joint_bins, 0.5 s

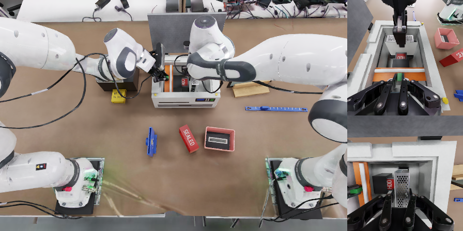R joints 58 29 -15 -100 10 129 40, 462 -57 134, -3 1 -100, -2 -100 -1, 41. L joints 9 28 -47 -125 -23 162 78, 470 93 132, 0 -53 -85, -100 1 0, 14. Camera -14 35 938, 32 2 -95, 0 -100 -2

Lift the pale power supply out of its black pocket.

127 128 129 128 127 128 128 4 128 128 128 128 128 128 128 0
